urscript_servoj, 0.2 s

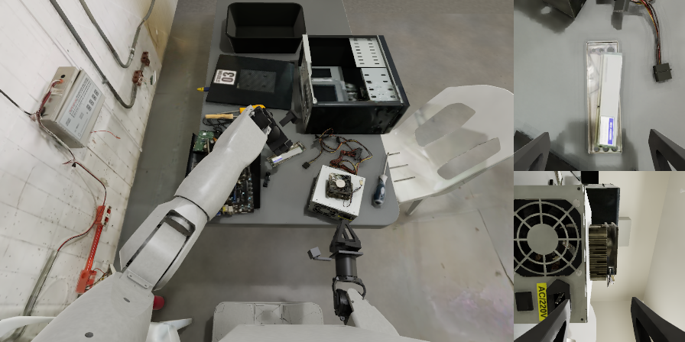R joints 32 -15 16 96 74 -20 -32, 381 -204 102, 100 -7 1, -1 0 100, 49. L joints 32 9 -38 -61 -15 43 46, 685 -27 103, 25 -40 -88, -86 -51 -1, 79. Torso joints -188. Base. Head 0 62. Camera 162 57 855, 47 0 -88, 1 -100 0
servoj([0.5635, -0.2582, 0.2713, 1.6774, 1.2881, -0.3533, -0.5543]) # right
rq_move(117) # right
servoj([0.5553, 0.1544, -0.6631, -1.0630, -0.2600, 0.7555, 0.7965]) # left
rq_move(32) # left
set_torso([-0.188])
set_base([0.000, 0.000, 0.0000])
set_head([0.0000, 1.0745])

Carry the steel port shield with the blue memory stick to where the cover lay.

halt
